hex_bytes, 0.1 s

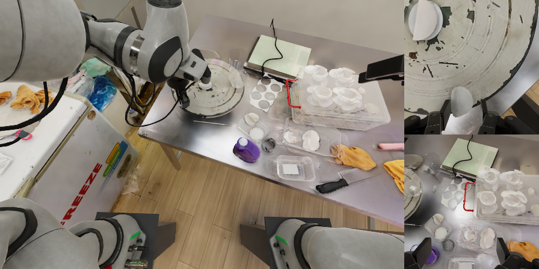R 381 303 266, 0 87 49, 100 4 -6, 89. L -85 557 396, -1 100 1, 36 1 -93, 45. Camera 701, -1 91 42, 100 1 0

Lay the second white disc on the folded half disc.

8008008008008008000138008008008008008007FD
